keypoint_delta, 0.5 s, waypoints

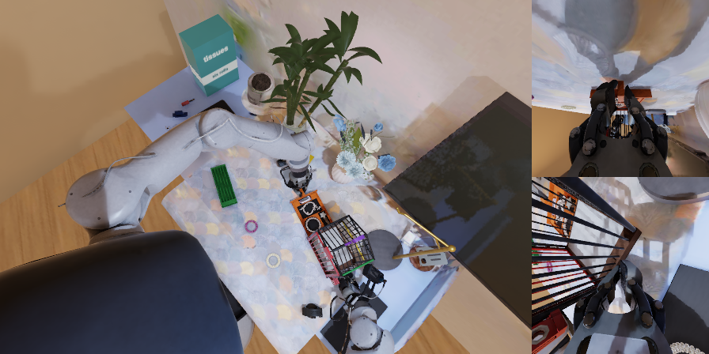R 278 1003 17, -5 70 71, 74 50 -44, 0. L 143 1000 330, 15 93 -34, 91 0 42, 10. Camera 1020, 0 93 36, 100 0 0

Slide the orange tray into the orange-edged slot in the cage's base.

R500500501499501499499501499 L498501504490498491509498500
